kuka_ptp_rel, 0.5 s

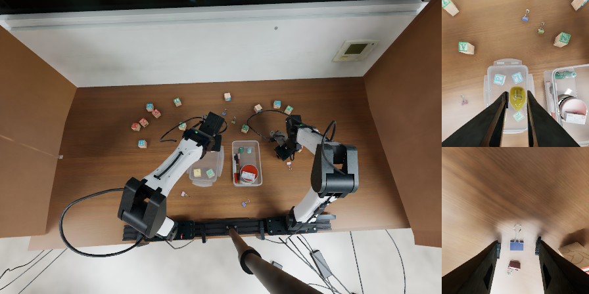R joints -5 109 61 -42 0 -34, 315 -273 14, -1 0 -100, 50 -86 0, 51. L joints -32 96 71 -43 -8 -20, 342 66 144, 39 -7 -92, -16 -99 1, 26. Camera 15 41 918, 36 -2 -93, -5 -100 0

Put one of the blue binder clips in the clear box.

R: GRIP(51.2)
L: PTP_REL {A1 -8.98, A2 5.71, A3 6.75, A4 -3.56, A5 -4.26, A6 -11.45}
L: GRIP(14.7)
